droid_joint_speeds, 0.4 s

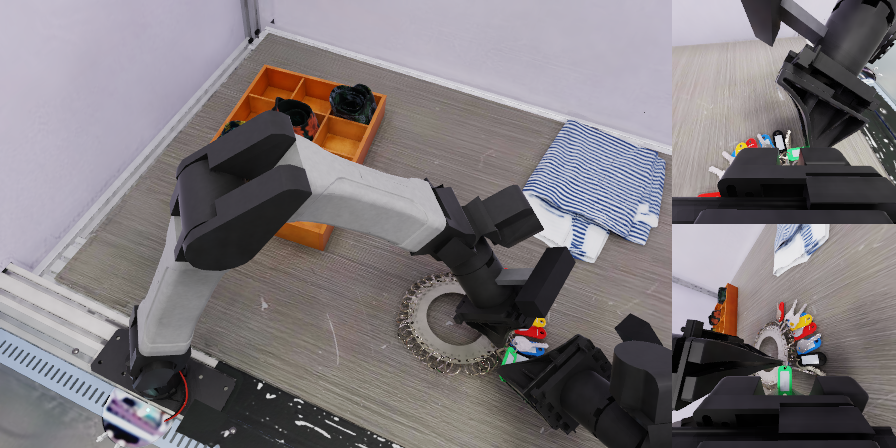R joints 30 44 13 -7 -10 53, 174 -131 49, 57 54 -62, -8 -72 -69, 18. L joints -52 116 79 -20 36 40, 225 -106 39, -19 -71 -67, -97 23 4, 2. Camera -126 -3 719, 53 22 -82, 40 -92 1

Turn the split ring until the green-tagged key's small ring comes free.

[0.01, 0.00, 0.00, 0.00, 0.01, 0.00, 1.00, -0.10, 0.16, 0.40, -0.50, -0.28, 0.05, 1.00]
